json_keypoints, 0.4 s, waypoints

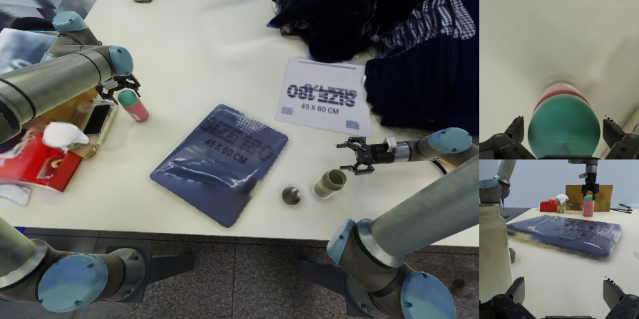R 430 -353 62, 1 97 -26, 100 -1 0, 88. L 649 512 122, 0 0 -100, -51 86 0, 88. Camera 82 -6 751, 43 4 -90, 4 -100 -3
{"right": {"points": [428.8, -469.1, 93.2, 375.8, -352.8, 62.2, 483.4, -353.5, 62.5]}, "left": {"points": [648.9, 512.4, 241.6, 621.8, 558.6, 121.5, 676.4, 465.9, 121.7]}}

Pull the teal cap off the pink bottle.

{"right": {"points": [428.8, -469.3, 93.2, 375.8, -353.1, 62.2, 483.4, -353.7, 62.5]}, "left": {"points": [648.9, 512.5, 242.5, 632.4, 541.0, 122.4, 665.9, 483.5, 122.5]}}
